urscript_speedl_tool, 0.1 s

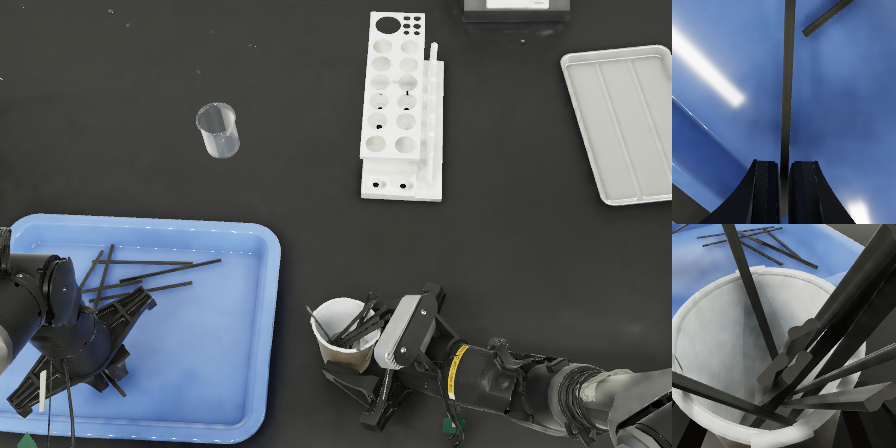R -14 818 307, -82 41 40, 45 2 89, 54. L -271 813 274, 0 100 1, 71 -1 70, 3. Camera 862, -3 87 48, 100 4 0

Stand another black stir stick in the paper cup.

speedl(in_tool([0.000, 0.000, 0.000, 0.00, 0.00, 0.00]), a=5) # right
rq_move(114) # right
speedl(in_tool([0.000, 0.000, 0.000, 0.00, 0.00, 0.00]), a=5) # left
rq_move(253) # left
